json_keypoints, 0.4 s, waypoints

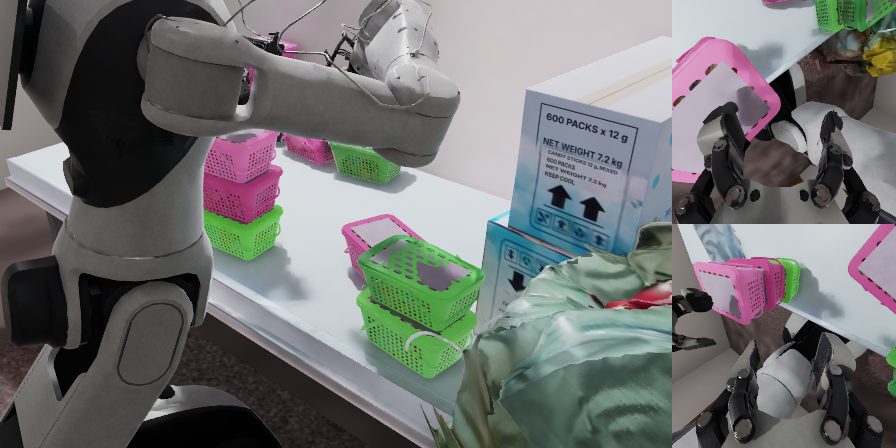R 364 88 363, -19 55 -81, 40 -71 -57, 65. L 247 244 361, 13 -50 -86, -13 -86 49, 86. Camera -234 -1027 833, 42 77 -49, 88 -48 -1
{"right": {"points": [386.9, 21.9, 460.3, 347.5, 118.1, 387.0, 381.2, 57.6, 338.3]}, "left": {"points": [231.5, 304.7, 463.3, 240.0, 198.5, 386.6, 254.1, 290.3, 334.8]}}

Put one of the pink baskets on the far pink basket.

{"right": {"points": [367.2, 71.8, 472.2, 324.9, 167.0, 399.1, 358.5, 107.2, 350.3]}, "left": {"points": [205.1, 349.3, 476.0, 213.3, 244.6, 397.2, 221.2, 337.8, 346.2]}}
